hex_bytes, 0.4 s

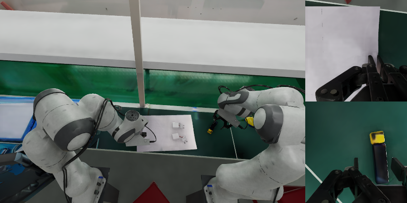R 470 1029 492, -22 96 -18, -70 -3 71, 58. L -86 1075 406, 1 100 1, -100 1 -5, 9. Camera 1091, 1 83 55, 100 -2 0

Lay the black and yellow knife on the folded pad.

76C8639038317F978855A7FE7E17498047FE80AFFD
